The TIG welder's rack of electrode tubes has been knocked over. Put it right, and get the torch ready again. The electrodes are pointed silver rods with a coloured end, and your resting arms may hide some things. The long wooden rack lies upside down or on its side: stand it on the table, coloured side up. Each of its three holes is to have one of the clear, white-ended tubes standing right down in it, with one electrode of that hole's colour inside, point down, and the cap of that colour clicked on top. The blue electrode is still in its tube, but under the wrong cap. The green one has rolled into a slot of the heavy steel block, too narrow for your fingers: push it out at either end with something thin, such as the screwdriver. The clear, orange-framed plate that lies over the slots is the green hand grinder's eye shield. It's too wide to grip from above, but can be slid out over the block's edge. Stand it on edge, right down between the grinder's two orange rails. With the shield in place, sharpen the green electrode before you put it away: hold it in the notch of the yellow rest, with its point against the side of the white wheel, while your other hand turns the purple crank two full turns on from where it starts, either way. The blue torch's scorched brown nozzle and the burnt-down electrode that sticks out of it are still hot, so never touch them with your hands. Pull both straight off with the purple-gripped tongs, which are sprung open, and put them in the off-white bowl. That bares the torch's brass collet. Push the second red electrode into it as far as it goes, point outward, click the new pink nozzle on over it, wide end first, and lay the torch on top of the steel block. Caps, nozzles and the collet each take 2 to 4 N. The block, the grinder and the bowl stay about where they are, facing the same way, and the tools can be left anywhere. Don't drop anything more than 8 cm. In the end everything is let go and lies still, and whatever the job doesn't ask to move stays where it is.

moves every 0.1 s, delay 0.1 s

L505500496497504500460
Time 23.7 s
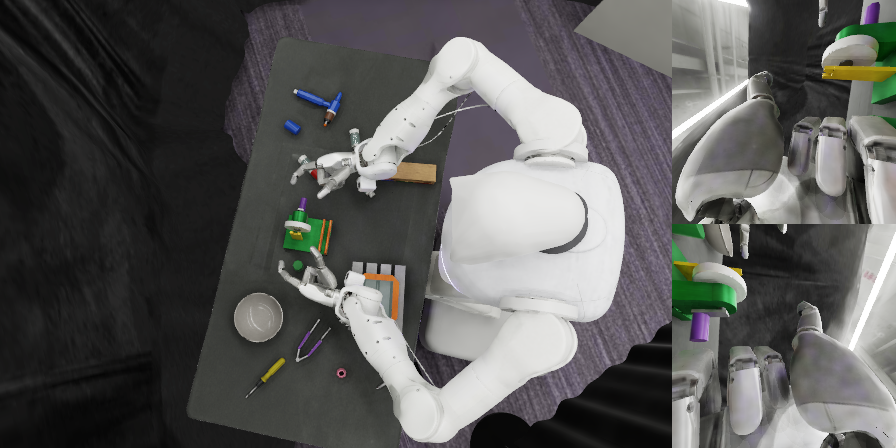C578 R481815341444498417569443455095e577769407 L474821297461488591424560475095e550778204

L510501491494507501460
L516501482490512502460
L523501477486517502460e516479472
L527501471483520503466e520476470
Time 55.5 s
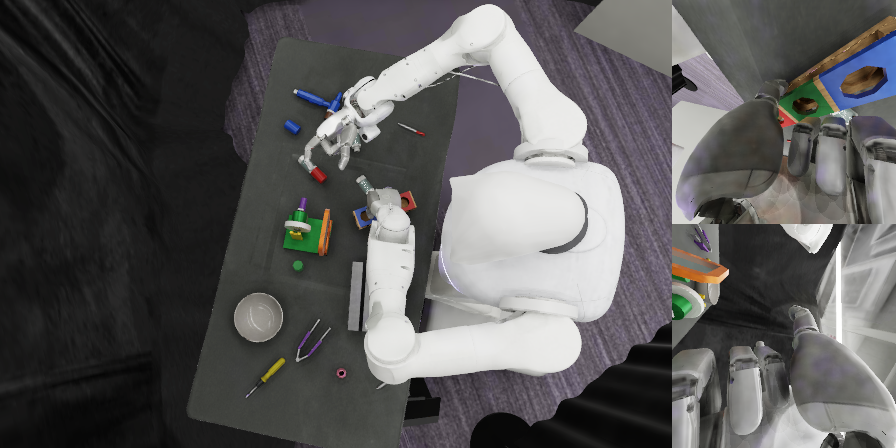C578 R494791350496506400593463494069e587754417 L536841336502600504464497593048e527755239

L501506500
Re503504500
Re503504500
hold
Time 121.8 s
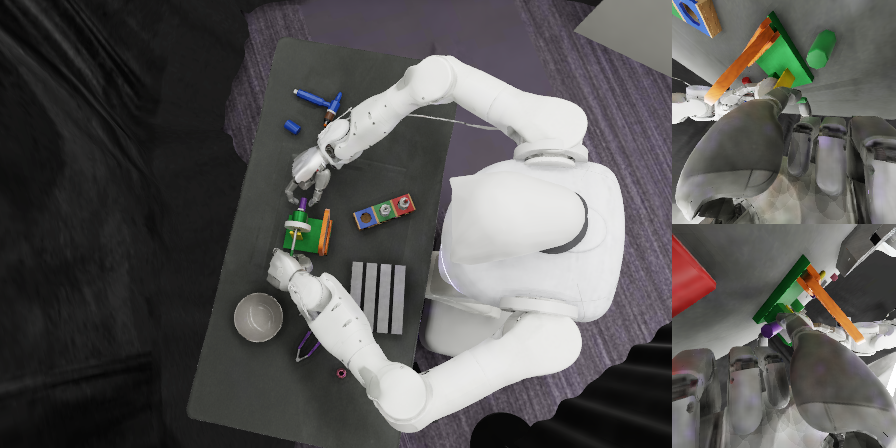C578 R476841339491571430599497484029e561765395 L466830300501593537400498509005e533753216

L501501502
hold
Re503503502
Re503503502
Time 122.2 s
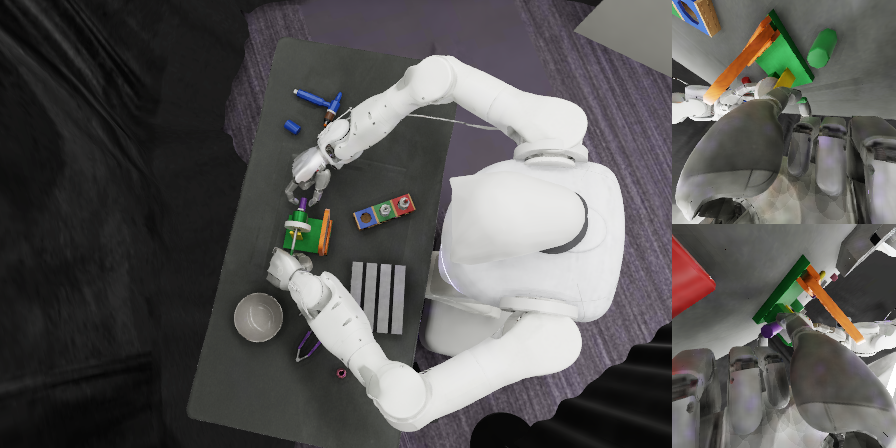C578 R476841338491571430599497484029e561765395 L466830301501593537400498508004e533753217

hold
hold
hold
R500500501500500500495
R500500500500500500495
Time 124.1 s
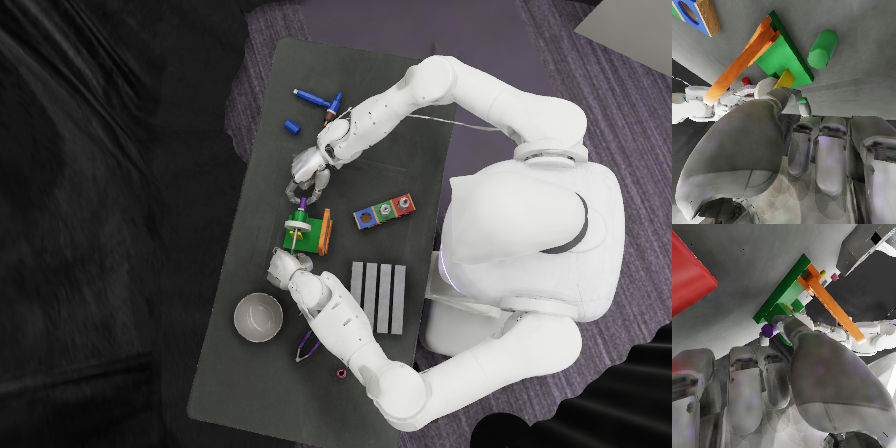C578 R476841339491571430599497484016e561766395 L466830301501593537400498508004e533753217

R492498501
R490496501
R490494501
R491491501
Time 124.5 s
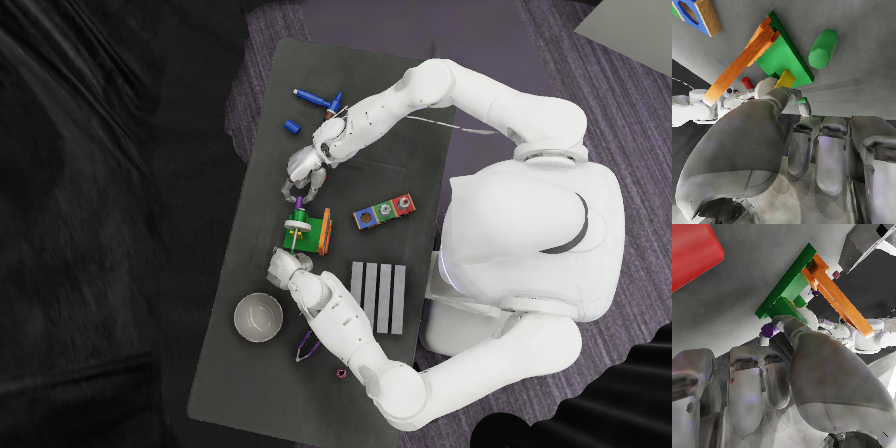C578 R473840339491571430599497484016e560766393 L466830301501593537400498508004e533753217

R492489501
R494487500
R497487499
R499487499
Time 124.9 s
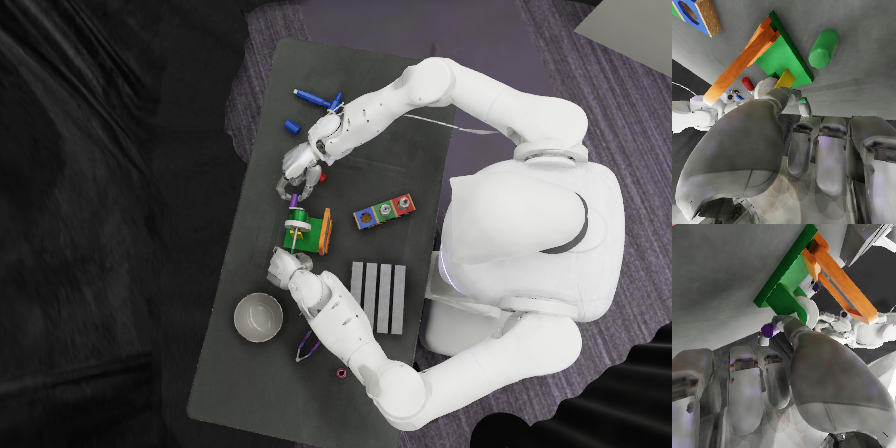C578 R470836340491571430599497484016e559764393 L466830301501593537400498508004e533753217

R501487499
R504488498e507496510
R506489498e508496511
R508491498
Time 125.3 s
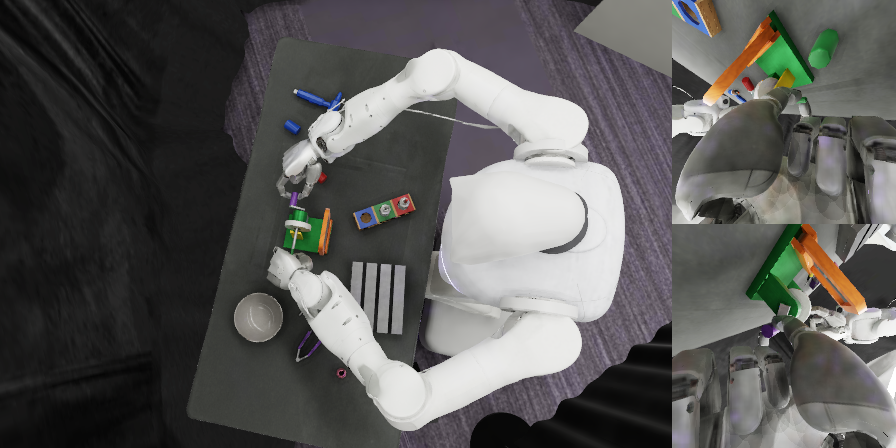C578 R471830340490571430599497483016e561761397 L466830301501593537400498508004e533753217

R510492497
R511495497
R512497497
R512499497
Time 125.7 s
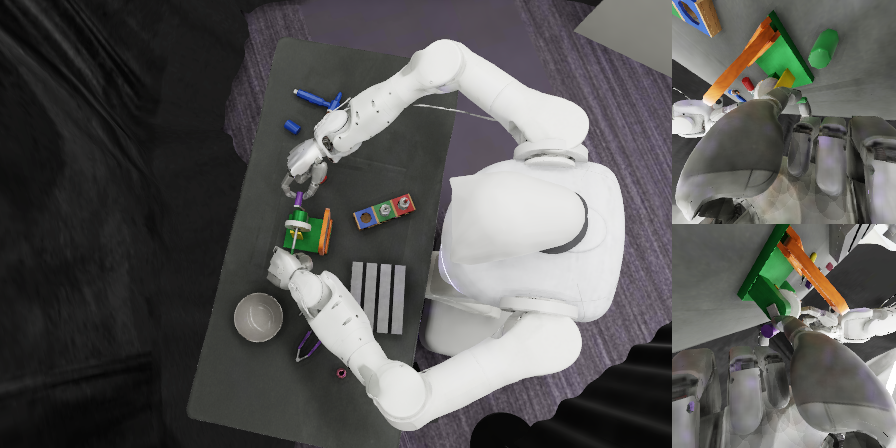C578 R474828339490571430599497483016e564759400 L466830301501593537400498509004e533753217

R512502497
R512504497
R511506497
R509509498
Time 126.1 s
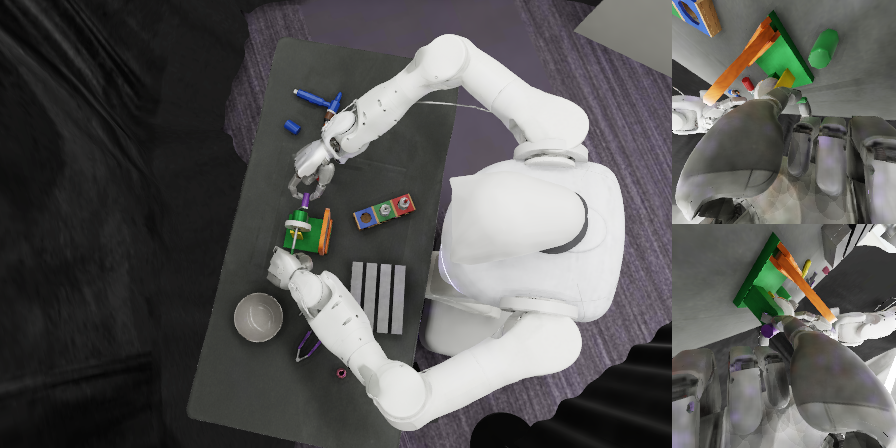C578 R479828338490571430599497483016e566758403 L466830301501593537400498509004e533753217

R509511498
R506513498
R503512499
R500512499
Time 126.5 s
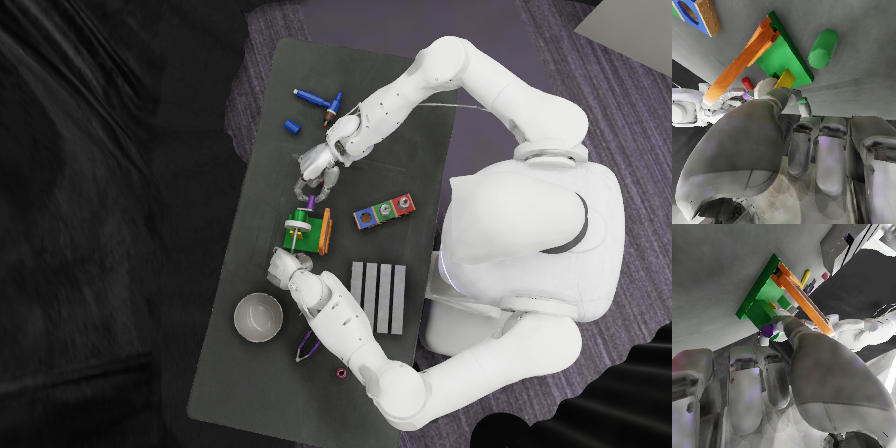C578 R482833338491571430599497484016e567760403 L466830301501593537400498508004e533753217

R499512499
R496510500
R494510500
R492508500
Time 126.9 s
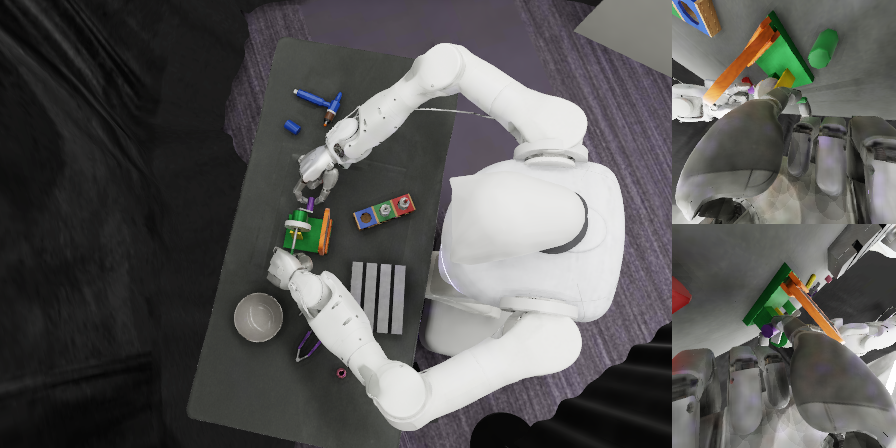C578 R482837338491571430599497484016e566763401 L466830301501593537400498508004e533753217

R491507501
R490505501
R489503501
R489500501
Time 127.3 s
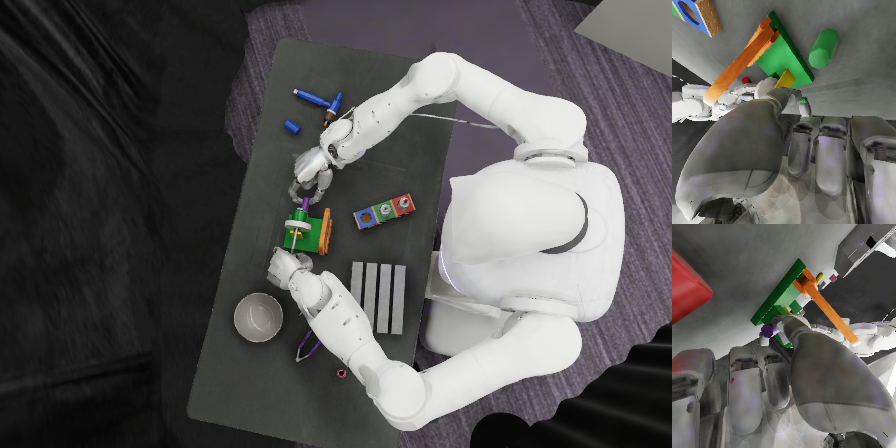C578 R478841339491571430599497484016e563766397 L466830301501593537400498508004e533753217

R489498501
R489496501
R489494501
R494495500
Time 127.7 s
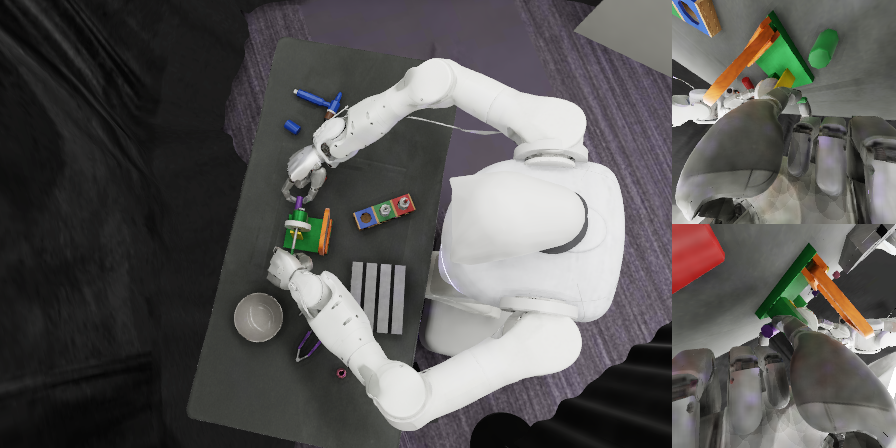C578 R473840339491571430599497484016e561767393 L466830301501593537400498508004e533753217

R498498499
hold
hold
R497495500
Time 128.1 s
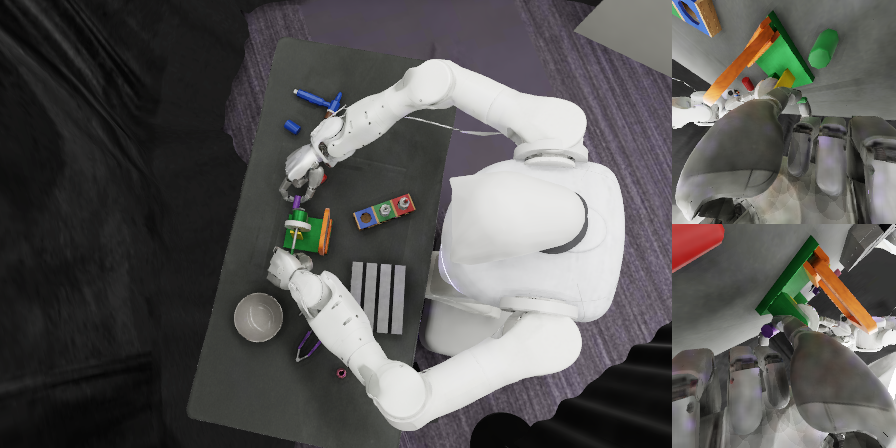C578 R472839340491571430599497484016e560766393 L466830301501593537400498508004e533753217

R494491500
R494488500
R497487500
R500487499
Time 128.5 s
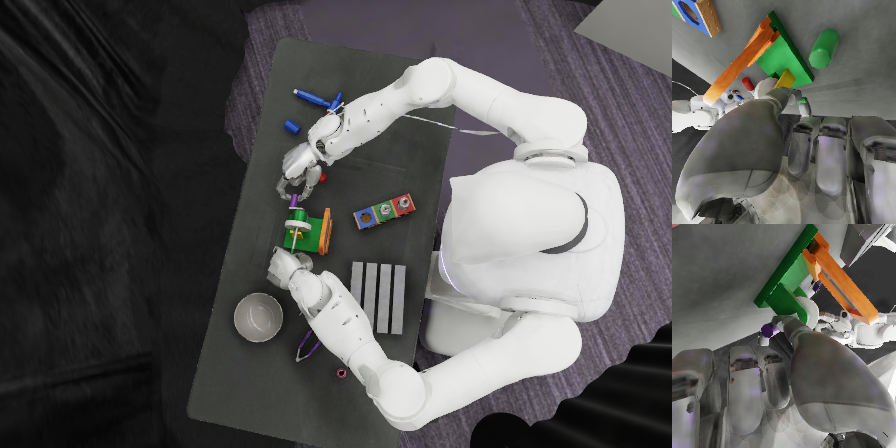C578 R470836340491571430599497484016e560765393 L466830301501593537400498509004e533753217

R501487499
R504488498
R506489498
R508491498
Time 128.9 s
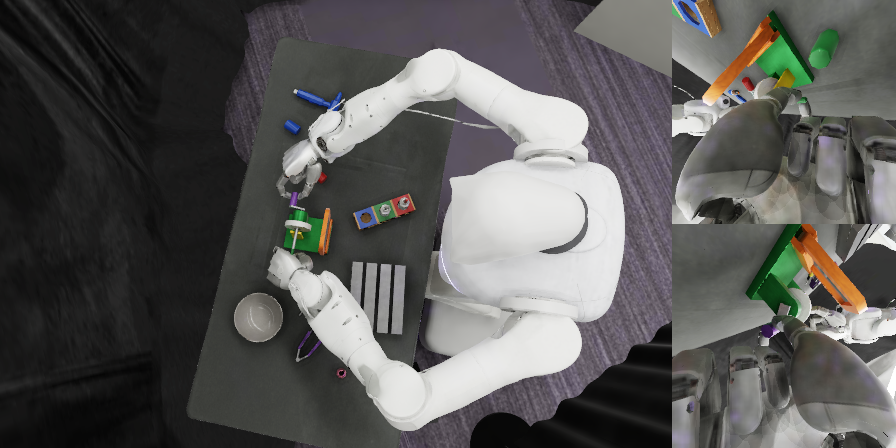C578 R471830340490571430599497483016e561761397 L466830301501593537400498509004e533753217

R510492497
R511495497
R512497497
R512499497
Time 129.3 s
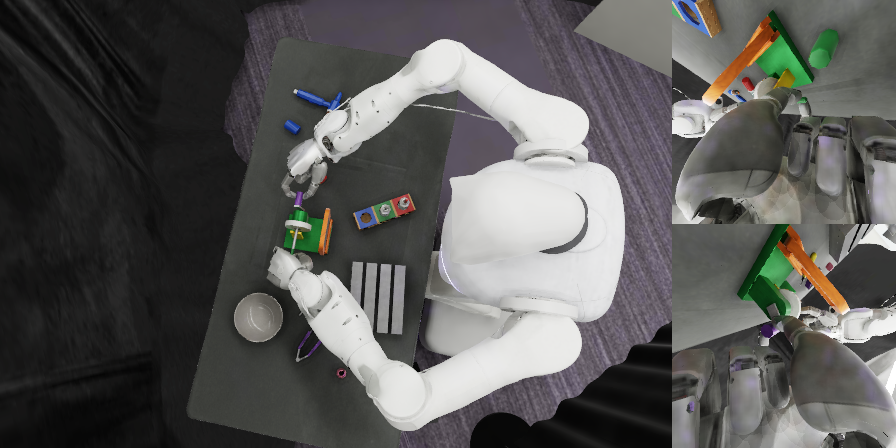C578 R475828339490571430599497483016e564759401 L466831301501593537400498509004e533753217

R512502497
R512505497
R511507497
R510509498
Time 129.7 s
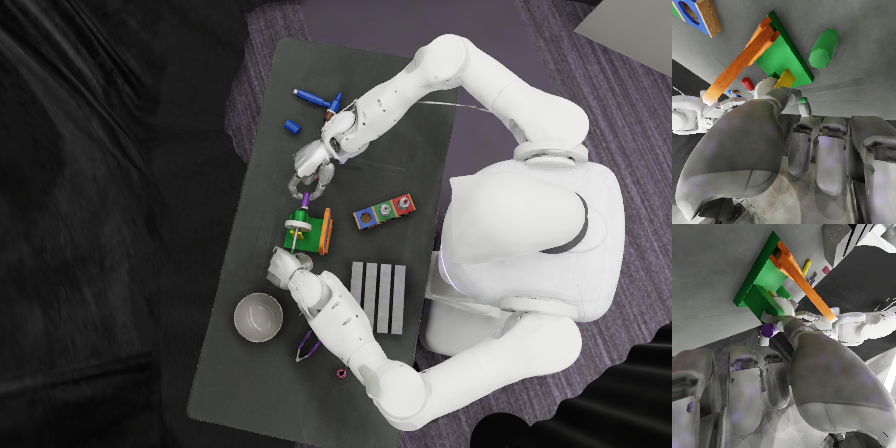C578 R479828338490570430599498483016e566758403 L466831301501593537400498508004e533753217

R509511498
R506512498
R503512499
R500512499
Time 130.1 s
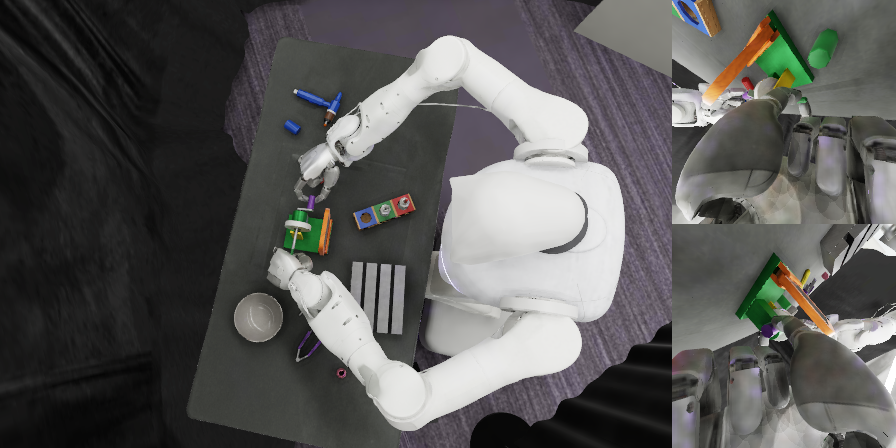C578 R482833338491571430599497484016e567760403 L466830301501593537400498508004e533753217

R498512499
R496511500
R494510500
R492508500
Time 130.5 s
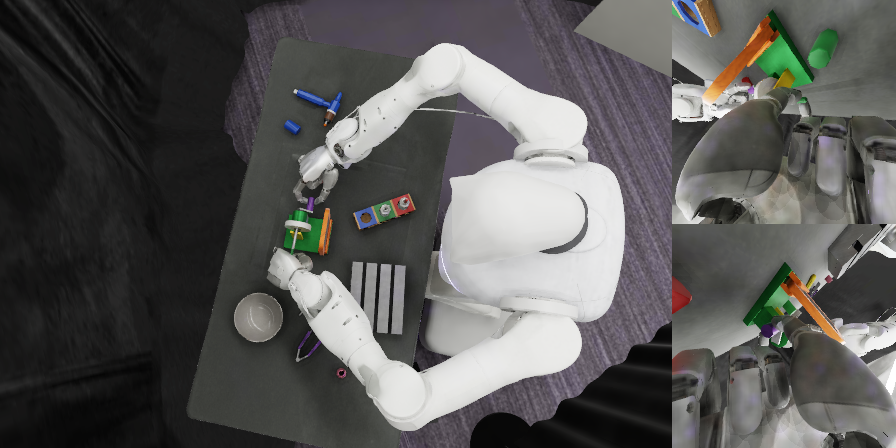C578 R481838338491571430599497484016e565763400 L466830301501593537400498508004e533753217

R491507501
R490504501
R489503501
R489500501
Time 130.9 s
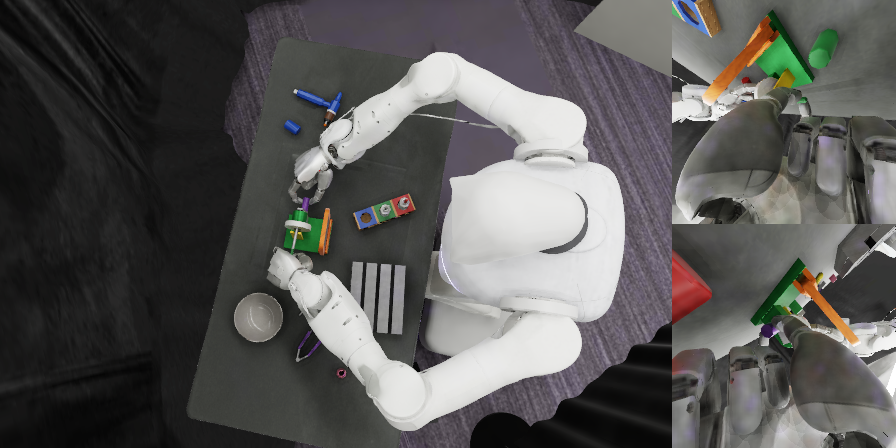C578 R477841339491571430599497484016e563766396 L466830301501593537400498508004e533753217

R489498501
R489496501
R489494501
R491491501
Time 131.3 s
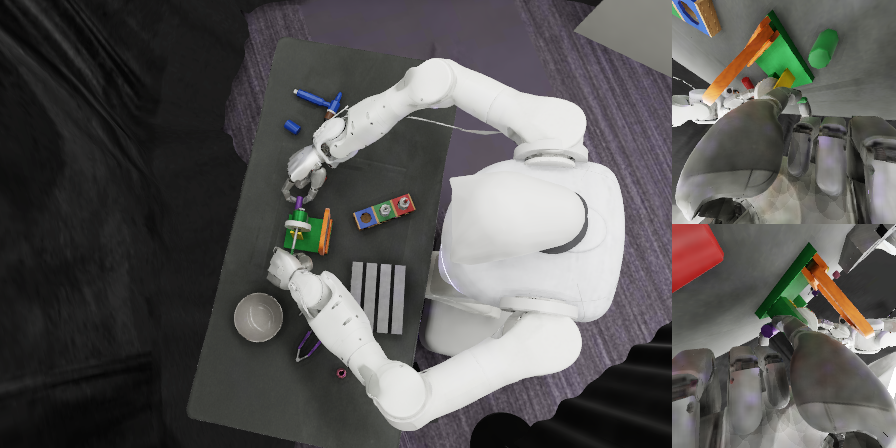C578 R473840339491571430599497484016e561767393 L466830301501593537400498508004e533753217

R493490501
R495490500
R496490500
R498492500
